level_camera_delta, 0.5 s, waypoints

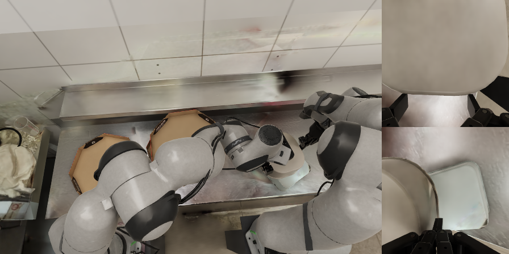R 496 1002 357, -24 94 -23, 92 30 25, 0. L 295 981 291, 18 98 6, 32 0 -95, 86. Camera 1213, -1 91 42, 100 1 0

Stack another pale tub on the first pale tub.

R515539483495500508499 L592538503502502494500
